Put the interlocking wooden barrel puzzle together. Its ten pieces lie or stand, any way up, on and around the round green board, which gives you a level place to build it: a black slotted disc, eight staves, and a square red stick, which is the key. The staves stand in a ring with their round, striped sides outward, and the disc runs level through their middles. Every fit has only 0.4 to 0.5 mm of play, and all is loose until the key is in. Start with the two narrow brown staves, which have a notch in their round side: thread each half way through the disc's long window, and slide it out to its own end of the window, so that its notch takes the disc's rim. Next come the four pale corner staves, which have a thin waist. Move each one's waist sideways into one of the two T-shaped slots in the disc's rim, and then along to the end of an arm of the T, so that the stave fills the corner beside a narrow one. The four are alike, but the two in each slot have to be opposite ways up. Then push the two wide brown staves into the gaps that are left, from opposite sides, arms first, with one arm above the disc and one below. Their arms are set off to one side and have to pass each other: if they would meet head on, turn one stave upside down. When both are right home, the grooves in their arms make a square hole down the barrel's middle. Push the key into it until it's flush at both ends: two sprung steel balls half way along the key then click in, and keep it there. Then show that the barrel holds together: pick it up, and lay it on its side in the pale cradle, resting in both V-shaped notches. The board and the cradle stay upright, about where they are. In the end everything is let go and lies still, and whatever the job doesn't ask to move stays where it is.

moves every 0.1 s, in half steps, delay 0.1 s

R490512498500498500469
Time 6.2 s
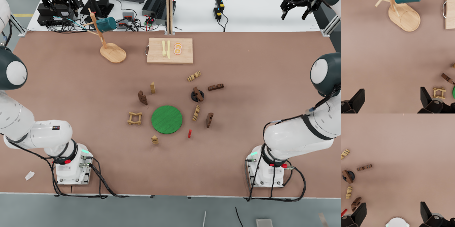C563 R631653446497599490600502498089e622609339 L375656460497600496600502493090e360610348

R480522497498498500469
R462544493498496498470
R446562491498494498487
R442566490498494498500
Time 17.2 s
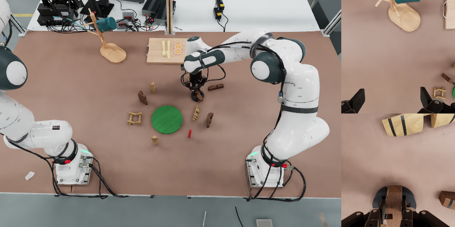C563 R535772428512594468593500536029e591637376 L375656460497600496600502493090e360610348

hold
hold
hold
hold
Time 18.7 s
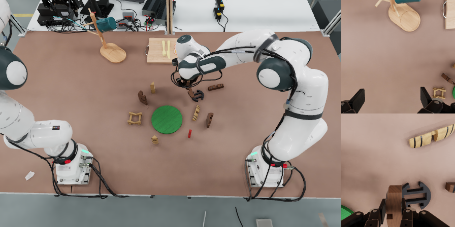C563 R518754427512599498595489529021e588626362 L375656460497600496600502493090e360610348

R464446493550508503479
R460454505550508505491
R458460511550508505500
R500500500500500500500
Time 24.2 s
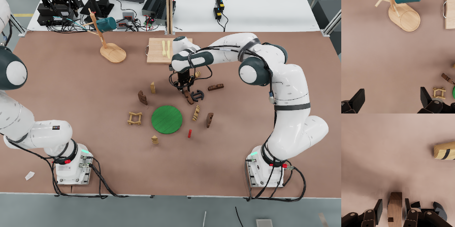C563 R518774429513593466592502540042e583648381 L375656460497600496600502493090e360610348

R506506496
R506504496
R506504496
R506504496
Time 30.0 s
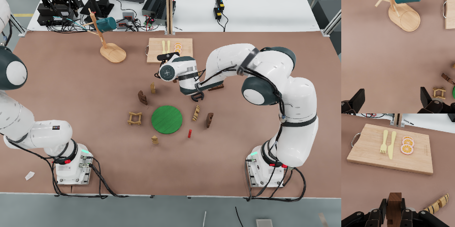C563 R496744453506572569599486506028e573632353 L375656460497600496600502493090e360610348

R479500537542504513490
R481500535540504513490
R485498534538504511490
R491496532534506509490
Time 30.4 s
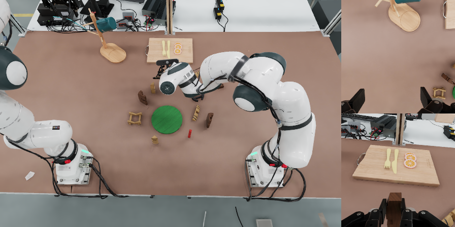C563 R491746457502556583600493503028e566636351 L375656460497600496600502493090e360610348

R495496528532506509490
R497494526530504509490
R501494524530504507490
R505502520524504505490
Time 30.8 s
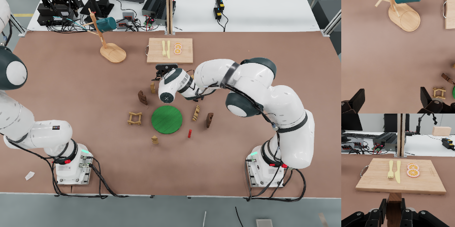C563 R489747459500543590600498501028e561641349 L375656460497600496600502493090e360610348

R506510518520504503490
R508514516514502502490
R512512514508502502490
R514510514506502500490
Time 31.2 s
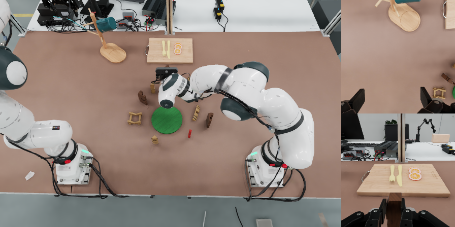C563 R488751460499536593600500501028e558645348 L375656460497600496600502493090e360610348

R516506514
R514500512
R516502512
R516502512
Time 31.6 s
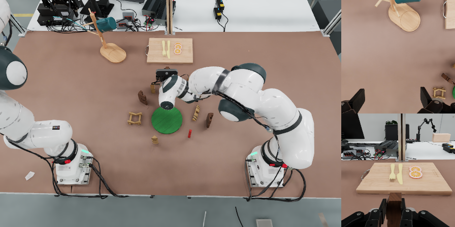C563 R488753460499536593600500501028e557647349 L375656460497600496600502493090e360610348

R516500510
R516496510
R516492510
R516488510
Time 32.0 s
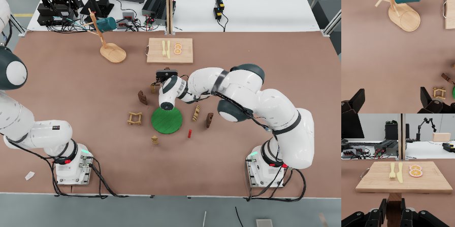C563 R488754460499536593600500501028e556648349 L375656460497600496600502493090e360610348

R516488510
R514490508
R510492504
R508496500
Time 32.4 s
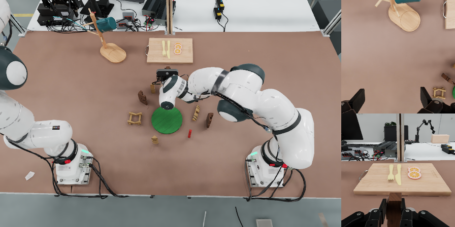C563 R489753462500535594600500500028e556648349 L375656460497600496600502493090e360610348

R506498496
R504500496
R504500496
R506500496
R506500498
R506500498
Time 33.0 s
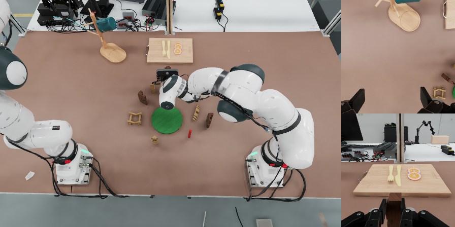C563 R489753462500534594600500500028e556648349 L375656460497600496600502493090e360610348

R504498498
R502498498
R502496498
R502496498
R502496498
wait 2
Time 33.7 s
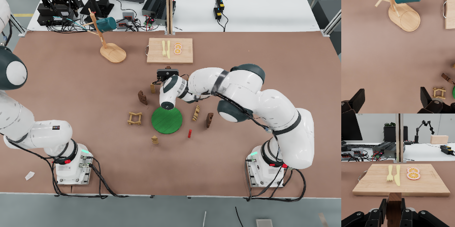C563 R490753462500534594600499500028e556648348 L375656460497600496600502493090e360610348

hold
hold
hold
hold
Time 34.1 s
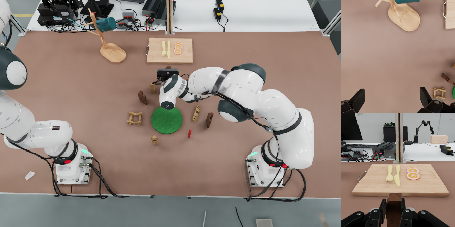C563 R490753461500534594600500500028e556647348 L375656460497600496600502493090e360610348

R498504500
R498506500
R498510502498500500490
R498516502
R498520502496500502490
R498524502494500502490
R496526502494500502490
R496526504494500502490
R496524504
R496522506
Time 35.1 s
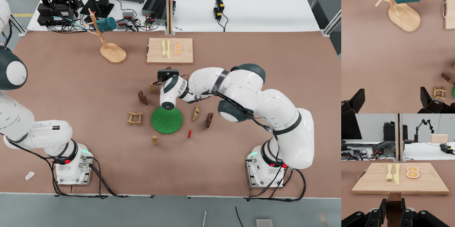C563 R490754461500535594600500500028e556647348 L375656460497600496600502493090e360610348

R496522506
R494520506
R494520506
R496518508
R494514508
R492508508
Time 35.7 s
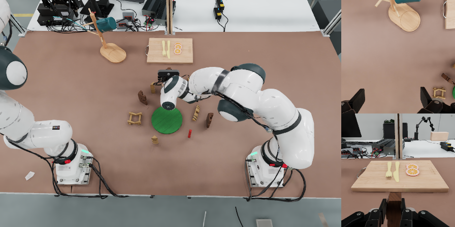C563 R491756461500537593600500500028e556648349 L375656460497600496600502493090e360610348

R490502506
R492500504
R494500502
hold
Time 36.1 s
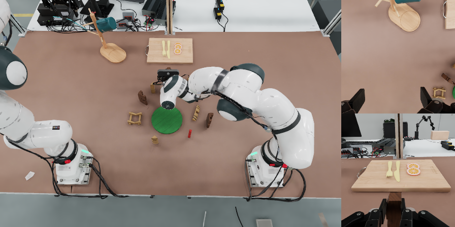C563 R490756462500537593600501500028e556649350 L375656460497600496600502493090e360610348

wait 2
R504500498
R504500498
R504500498
R504500498
R504500498
R504500498
R504502498
R504502498
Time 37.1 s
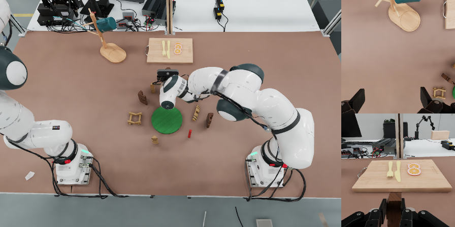C563 R489756462500537593600501500027e556649350 L375656460497600496600502493090e360610348

R504504498
R504504498
R504504498500500498528
R504504498500500498528
R504504498500500498528
R502502498500500498520
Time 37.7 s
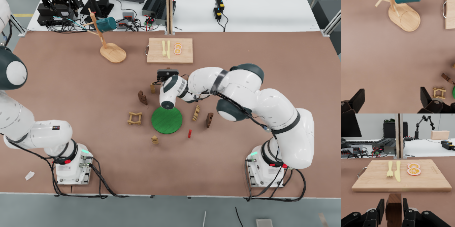C563 R490757462500537593600501500042e556649350 L375656460497600496600502493090e360610348

R502500498500500500507
R500496498
R500492490
R500490482
R499480462
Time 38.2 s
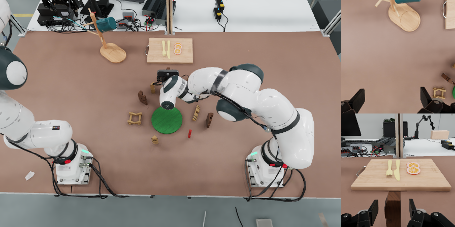C563 R490757461500537593600500500055e556649350 L375656460497600496600502493090e360610348

R501472444
R504462428
R508454418
R514456426
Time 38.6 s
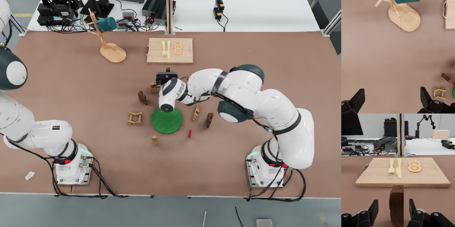C563 R488756454500538593600500500055e556646347 L375656460497600496600502493090e360610348

R518460440
R535474459492508508500
R551484475486514512500
R572494484479522521500
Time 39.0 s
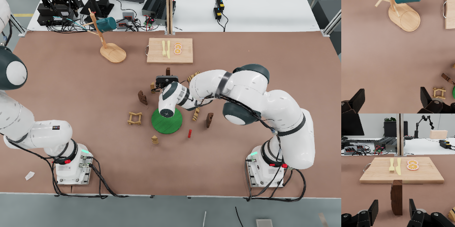C563 R489753447501539592600501499055e559642344 L375656460497600496600502493090e360610348

R584500486471526527500
R592504486467530531500
R594504484465534533500
R594504482465536533494
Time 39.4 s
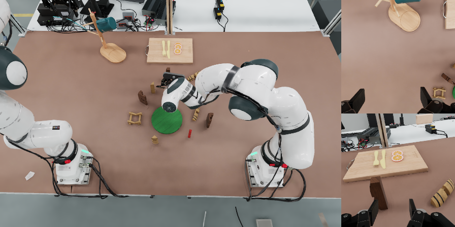C563 R502756447510553584598510482055e565636346 L375656460497600496600502493090e360610348

R591504478467538533494
R591506476469538531495
R591506476469538529500
R591506476471540525500
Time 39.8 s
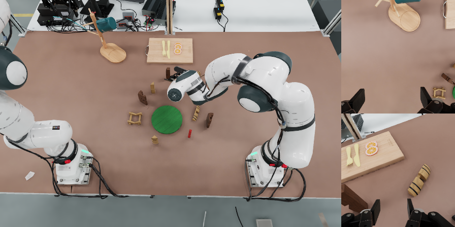C563 R515758445517568571590519460050e572630350 L375656460497600496600502493090e360610348

R589506478471540523500
R589504478471540521500
R587504478471540521500
R588504480472542519500
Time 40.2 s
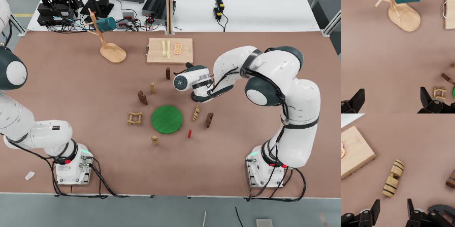C563 R529761443524580555576520438050e578627352 L375656460497600496600502493090e360610348

R588504480472542517500
R586504480474544515500
R586504480474544513500
R586502480476544509500
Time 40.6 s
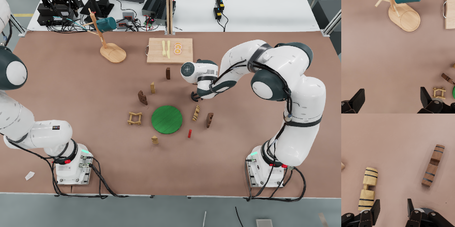C563 R542764441528589536558515420050e583625355 L375656460497600496600502493090e360610348

R580500480480540507500
R562496482484532504500
R552496483486528504500
R544494483488524502500
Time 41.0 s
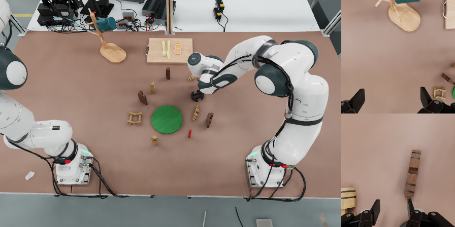C563 R552766440531593522541508409050e587625358 L375656460497600496600502493090e360610348

R538492485490520500500
R534490487492518500500
R528490489492514500500
R520488493494512500500
